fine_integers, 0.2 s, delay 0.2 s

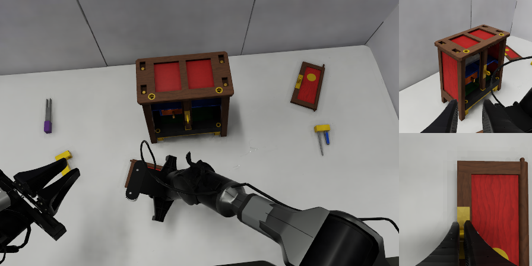R 308 100 37, 14 47 -87, 96 -27 1, 4. L 297 206 290, 71 -64 -31, -67 -74 0, 21. Camera 156 6 760, 37 -4 -93, -9 -100 1
30787,10033,3725,-22161,-16788,-5929,371,29731,20641,28994,20998,-8107,15237,2099

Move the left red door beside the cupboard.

30796,10269,3811,-22139,-16756,-6055,0,29710,20629,29002,20987,-8104,15236,2038
